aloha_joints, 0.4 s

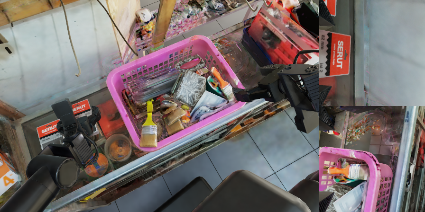R joints -88 -118 70 -148 40 -50 52, 300 -362 207, 58 -6 -81, 0 100 -8, 103. L joints 94 137 68 -98 108 4 41, 600 122 11, 71 -16 -69, -21 -98 1, 103. Camera 179 48 840, 30 -21 -93, -58 -82 0
[1.643, 2.394, 1.183, -1.714, 1.880, 0.063, 0.719, 1.00, -1.540, -2.065, 1.216, -2.587, 0.692, -0.867, 0.916, 1.00]

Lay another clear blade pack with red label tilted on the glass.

[1.523, 2.268, 1.237, -1.996, 1.979, 0.129, 0.884, 1.00, -1.540, -2.065, 1.216, -2.587, 0.692, -0.867, 0.916, 1.00]
